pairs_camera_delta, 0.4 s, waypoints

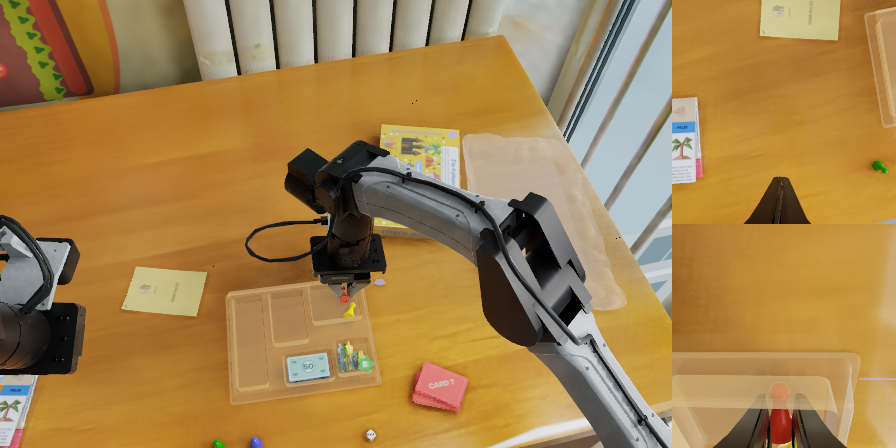R 11 99 920, -6 68 73, 99 -4 12, 14. L -294 126 656, 1 22 97, 100 2 -1, 0. Camera 835, 0 -56 -83

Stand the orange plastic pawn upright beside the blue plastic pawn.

R: position x=-2 y=-13 z=-15 rotation rx=+1.5 ry=-1.3 rz=+0.9 grip=-14 | L: position x=+0 y=+0 z=+0 rotation rx=+0.1 ry=+0.0 rz=+0.0
